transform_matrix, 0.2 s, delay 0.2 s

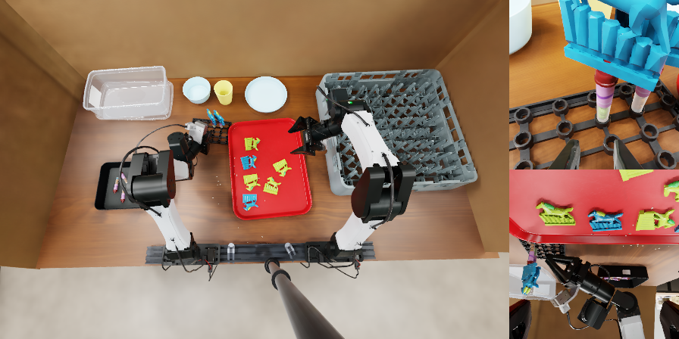R 364 -109 162, -1 72 -69, -100 -3 -2, 78. L 474 214 32, 83 -40 -39, -43 -90 1, 23. Camera 29 30 895, 31 -1 -95, -2 -100 0
right matrix: 0.031 -0.999 -0.010 0.364 -0.692 -0.029 0.721 -0.109 -0.721 -0.015 -0.693 0.162; gripper: 0.078
left matrix: 0.352 -0.429 0.832 0.474 -0.158 -0.903 -0.399 0.214 0.922 0.009 -0.386 0.032; gripper: 0.023

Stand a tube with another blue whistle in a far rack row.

right matrix: 0.047 -0.999 -0.022 0.358 -0.803 -0.051 0.593 -0.062 -0.594 -0.010 -0.805 0.136; gripper: 0.079
left matrix: 0.413 -0.434 0.801 0.443 -0.216 -0.901 -0.376 0.236 0.885 -0.018 -0.465 0.059; gripper: 0.028
